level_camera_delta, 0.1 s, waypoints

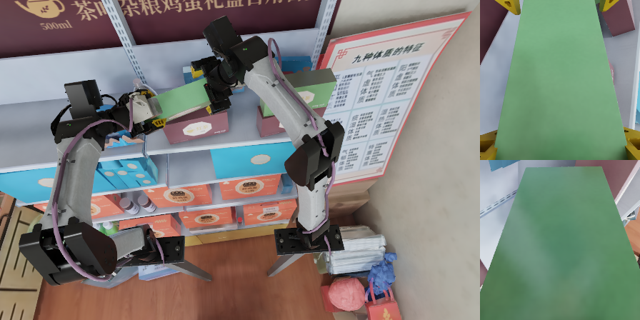R -114 541 509, -57 77 29, 37 55 -75, 88. L -239 552 456, 64 44 63, 36 55 -75, 56. Camera 1093, -2 88 47, 100 2 0

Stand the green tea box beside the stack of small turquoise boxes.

R497504502500501500499 L500500500500500500458
